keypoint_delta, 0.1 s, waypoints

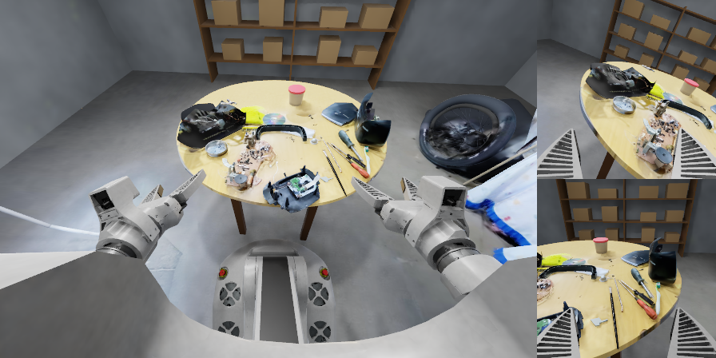R 288 398 327, 2 38 93, 100 0 -2, 119. L -230 397 327, 1 38 93, 94 -33 12, 119. Base. Head 0 50. Camera 572, 0 76 65, 100 0 0

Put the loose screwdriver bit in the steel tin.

R500500500 L500500500 B520502504 E500500
